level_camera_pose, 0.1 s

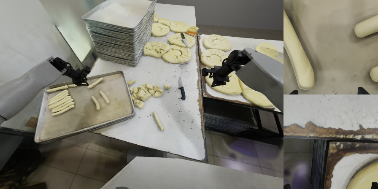R 458 514 397, 6 99 13, 12 -13 98, 66. L -414 591 448, 27 95 15, 38 4 -92, 50. Base. Head 2 60. Camera 765, 0 87 50, 100 0 0
R615629349506599513512487598066 L396648362527595515538504408050 B500500500 E500500

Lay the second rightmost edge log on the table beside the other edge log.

R615629349506599513512487598067 L394646365527594520551504414050 E499500
